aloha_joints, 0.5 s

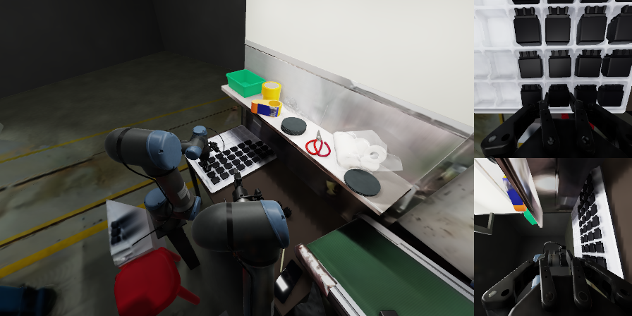R joints -28 -122 -129 71 95 89, 387 195 253, 39 92 0, -1 0 -100, 40. L joints -41 -85 -137 -47 90 45, 331 478 58, 1 0 -100, 5 -100 0, 44. Camera 74 -312 972, 37 59 -71, 85 -53 0
[-0.720, -1.480, -2.399, -0.824, 1.568, 0.793, 0.50, -0.497, -2.129, -2.245, 1.240, 1.665, 1.561, 0.45]

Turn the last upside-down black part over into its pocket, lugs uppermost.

[-0.720, -1.484, -2.403, -0.816, 1.568, 0.793, 0.67, -0.497, -2.129, -2.245, 1.240, 1.665, 1.561, 0.46]
